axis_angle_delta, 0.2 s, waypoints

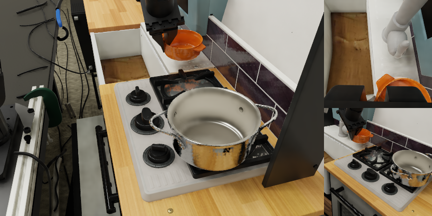R 364 141 57, 16 53 -83, 99 -9 13, 4. Camera 210 -445 343, 19 77 -61, 97 -24 0

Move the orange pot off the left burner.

position: -0.1 0.1 -2.9; rotation: -0.42 0.91 0.05 3.1; gripper: 0.0
